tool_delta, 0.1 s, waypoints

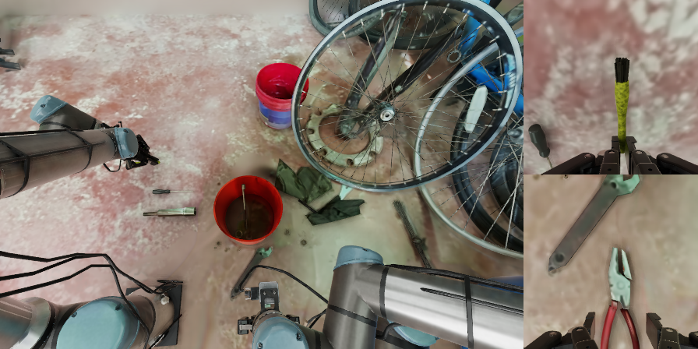R 35 684 -81, -1 100 0, 100 1 4, 56. L -364 700 396, 50 87 3, -6 -1 100, 10. Camera 743, 3 89 45, 100 -3 0

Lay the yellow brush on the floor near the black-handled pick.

R500500500500499500499 L511499519500500499490
